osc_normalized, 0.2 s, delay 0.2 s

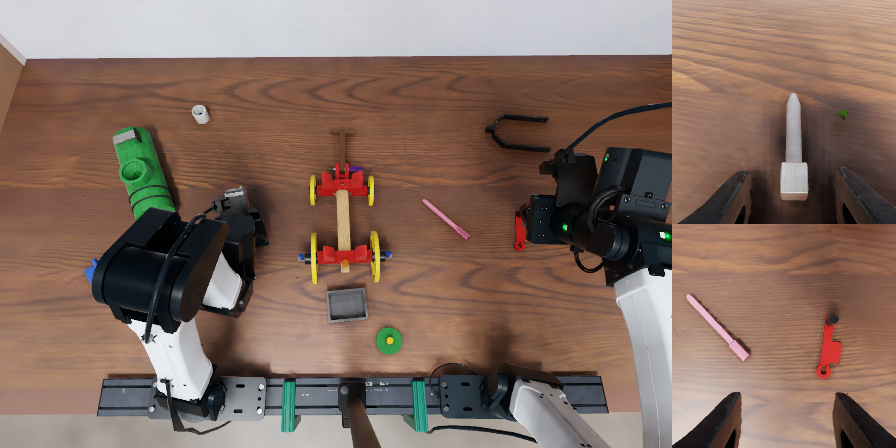R 284 -296 206, 51 -1 -86, -2 -100 0, 40. L 365 231 13, 85 15 -51, 17 -99 -1, 40. Camera 56 27 794, 34 0 -94, 0 -100 0

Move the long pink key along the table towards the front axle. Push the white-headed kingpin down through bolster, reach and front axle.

[0.000, 0.000, 0.000, 0.000, 0.000, 0.000, 0.14, 0.000, 0.000, 0.000, 0.000, 0.000, 0.000, 0.14]
